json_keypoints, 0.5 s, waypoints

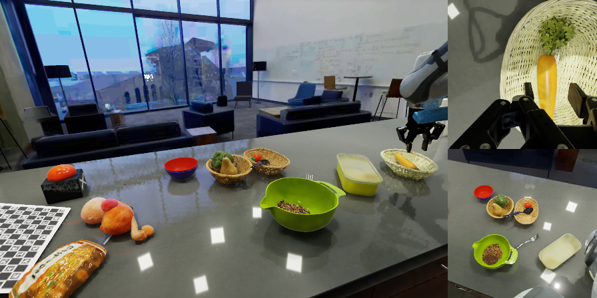R 483 -353 107, 0 -20 -98, 54 82 -17, 44. Camera 3 588 416, 89 -31 -35, -34 -94 -4
{"arm": {"points": [483.7, -328.1, 224.4, 466.1, -379.2, 112.5, 500.9, -326.1, 101.3]}}

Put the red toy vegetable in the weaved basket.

{"arm": {"points": [609.7, -230.3, 226.4, 623.5, -282.0, 114.3, 624.0, -219.0, 103.6]}}
